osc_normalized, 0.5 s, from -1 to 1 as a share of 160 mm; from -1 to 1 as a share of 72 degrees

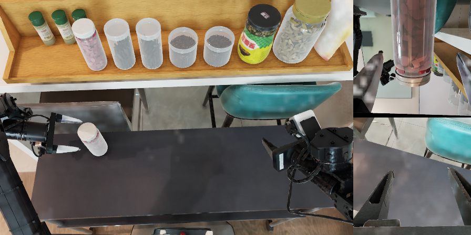R 278 -215 135, 75 32 -58, 39 -92 -1, 69. L 350 329 -44, 7 -91 -41, 100 7 1, 82. Camera 6 15 776, 45 1 -89, 2 -100 -1

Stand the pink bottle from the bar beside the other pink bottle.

[0.000, 0.000, 0.000, 0.000, 0.000, 0.000, -0.37, 0.012, -0.196, -0.088, 0.000, 0.001, 0.002, -0.57]
